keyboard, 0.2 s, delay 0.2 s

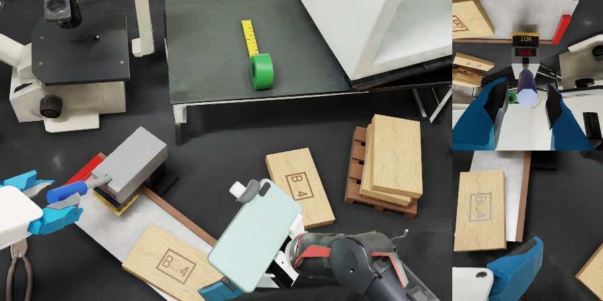R 51 805 272, -49 81 33, 55 -1 83, 124. L -214 713 345, 43 67 61, -81 0 58, 40. Camera 918, 5 85 52, 100 -6 0

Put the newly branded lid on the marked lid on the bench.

R> s1 L> z2
